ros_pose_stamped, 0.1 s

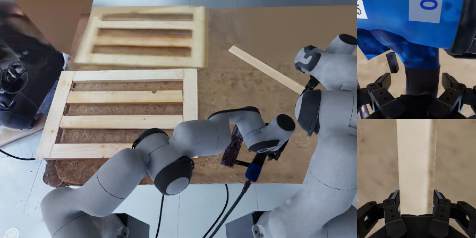R 603 -591 126, 0 0 -100, 73 -68 0, 53. L 321 -342 17, 0 0 -100, -50 -87 1, 85. Camera -43 25 1069, 47 1 -88, -1 -100 -2
right_pose: {position: {x: 0.6025, y: -0.5913, z: 0.1257}, orientation: {x: -0.917, y: -0.400, z: -0.001, w: 0.000}}
right_gripper: {position: 0.0532}
left_pose: {position: {x: 0.3208, y: -0.3420, z: 0.0172}, orientation: {x: 0.966, y: -0.259, z: -0.001, w: 0.002}}
left_gripper: {position: 0.0849}

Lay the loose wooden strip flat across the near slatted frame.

right_pose: {position: {x: 0.6025, y: -0.5915, z: 0.1257}, orientation: {x: -0.917, y: -0.400, z: -0.001, w: 0.000}}
right_gripper: {position: 0.0132}
left_pose: {position: {x: 0.3217, y: -0.3427, z: 0.0241}, orientation: {x: 0.966, y: -0.259, z: 0.002, w: 0.003}}
left_gripper: {position: 0.0850}
